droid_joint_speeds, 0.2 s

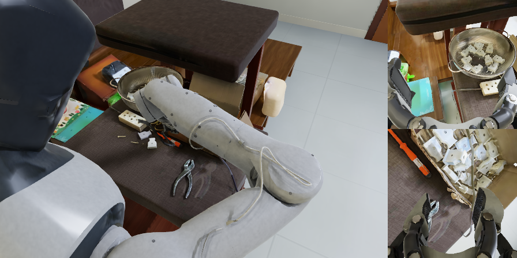R joints 20 -58 2 -113 -19 31 86, 442 -62 120, 54 6 -84, 67 -63 39, 63. L joints 69 -62 -122 -131 34 -9 -76, 453 346 247, 94 -25 -23, -26 -97 -1, 121. Camera -81 -367 714, 62 33 -71, 47 -88 0

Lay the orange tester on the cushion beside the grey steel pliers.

[0.17, -0.49, -0.29, 0.39, 0.26, -0.35, -0.10, 0.62, 0.00, 0.00, 0.00, 0.00, 0.00, 0.00, 0.00, 0.00]
